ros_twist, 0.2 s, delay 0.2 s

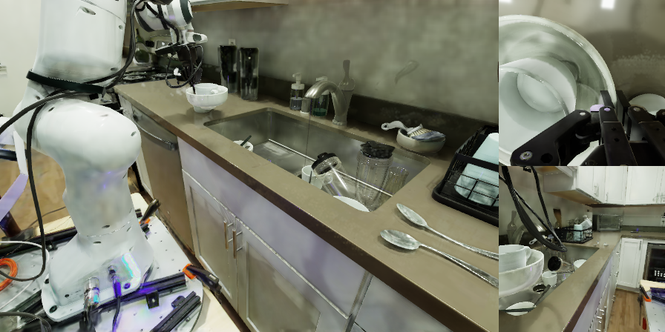R 460 438 115, 4 -17 -98, -10 98 -18, 10. Camera -18 -491 345, 55 66 -50, 77 -64 0

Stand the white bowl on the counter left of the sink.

twist: {linear: {x: -0.048, y: 0.123, z: -0.020}, angular: {x: 0.01, y: 0.00, z: -0.02}}
gripper: {position: 0.000}
